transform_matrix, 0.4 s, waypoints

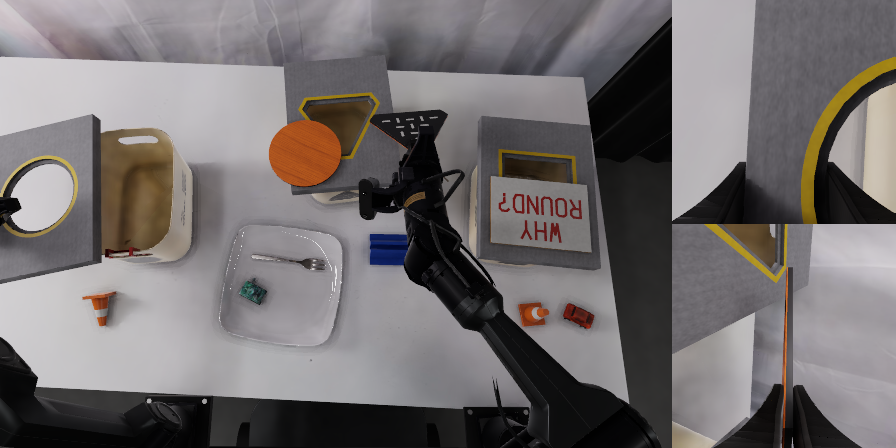R 460 -110 249, 89 -1 -46, 46 5 89, 5. L 361 610 170, 50 1 -87, 23 -96 13, 41. Camera 148 3 859, 29 2 -96, 4 -100 -1
right matrix: -0.012 0.459 0.888 0.460 0.999 0.051 -0.012 -0.110 -0.051 0.887 -0.459 0.249; gripper: 0.005
left matrix: 0.835 0.235 0.498 0.361 0.268 -0.963 0.005 0.610 0.481 0.129 -0.867 0.170; gripper: 0.041

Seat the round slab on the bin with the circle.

right matrix: -0.014 0.459 0.888 0.460 0.999 0.051 -0.010 -0.109 -0.050 0.887 -0.459 0.249; gripper: 0.000
left matrix: 0.857 0.156 0.492 0.392 0.158 -0.987 0.038 0.525 0.491 0.045 -0.870 0.191; gripper: 0.000
